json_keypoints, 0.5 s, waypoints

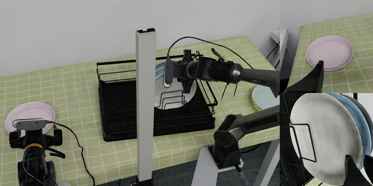R 249 -217 193, 77 2 -64, 63 -20 75, 20. L 171 286 127, 93 -4 -36, -9 -99 -13, 100. Camera -600 168 957, 70 -20 -68, -27 -96 0
{"right": {"points": [156.4, -219.5, 269.5, 235.9, -213.2, 177.7, 261.1, -221.4, 207.6]}, "left": {"points": [58.8, 290.9, 171.1, 165.1, 226.8, 119.8, 176.0, 345.8, 135.2]}}

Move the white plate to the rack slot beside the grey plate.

{"right": {"points": [156.0, -219.5, 267.5, 236.6, -213.3, 177.0, 259.5, -220.6, 204.1]}}
